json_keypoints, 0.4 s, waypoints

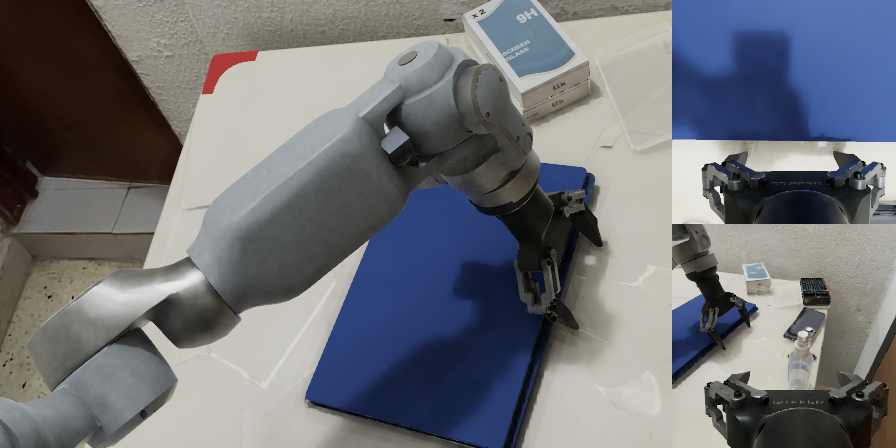R 308 -331 163, 79 23 -56, 29 -96 2, 102. L 492 -134 8, -7 -37 -93, 98 -19 0, 102. Camera 2 -204 862, 52 34 -78, 19 -94 -28
{"right": {"points": [213.3, -358.9, 230.5, 290.8, -273.2, 161.6, 326.1, -389.8, 164.0]}, "left": {"points": [500.5, -90.0, 119.3, 551.8, -145.9, 8.1, 432.2, -122.7, 8.0]}}

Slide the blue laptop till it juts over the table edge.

{"left": {"points": [506.3, -64.3, 116.4, 557.6, -120.1, 5.2, 438.0, -97.0, 5.1]}}
